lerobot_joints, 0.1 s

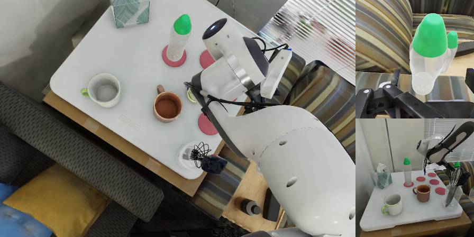R joints -1 59 1 -72 -46 94 -42, 618 -191 135, -41 -71 -57, -87 50 0, 87. Camera 456 216 852, 17 -15 -97, -2 -99 14
{"j1.pos": -1.3, "j2.pos": 59.2, "j3.pos": 1.2, "j4.pos": -71.6, "j5.pos": -46.0, "j6.pos": 94.3, "j7.pos": -42.1, "grip.pos": 100}

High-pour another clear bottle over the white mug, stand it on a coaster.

{"j1.pos": -2.6, "j2.pos": 59.0, "j3.pos": 0.8, "j4.pos": -74.3, "j5.pos": -47.0, "j6.pos": 97.1, "j7.pos": -41.3, "grip.pos": 100}
